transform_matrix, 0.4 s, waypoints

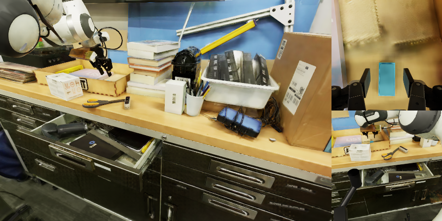R 759 362 72, 35 4 -93, 10 -100 0, 52. Camera 182 -379 329, 75 46 -47, 53 -85 3
matrix: 0.930 0.099 0.355 0.759 0.091 -0.995 0.037 0.362 0.357 -0.002 -0.934 0.072; gripper: 0.052

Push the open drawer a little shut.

matrix: 0.849 0.473 0.237 0.664 0.476 -0.878 0.048 0.278 0.231 0.072 -0.970 0.128
